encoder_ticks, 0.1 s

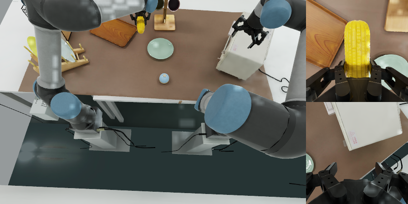R joints -204 -118 116 -89 -89 19, 330 -407 313, 3 1 -100, -68 -73 -3, 85. L joints -216 -57 78 -107 -93 -41, 624 110 132, -7 0 -100, 8 -100 -1, 47. Camera -242 6 897, 37 0 -93, 4 -100 2
-275,709,3363,1033,1036,2261,85,-410,1399,2935,827,994,1586,47

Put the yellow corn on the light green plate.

-275,709,3363,1033,1036,2261,85,-491,1375,2994,765,1009,1487,7
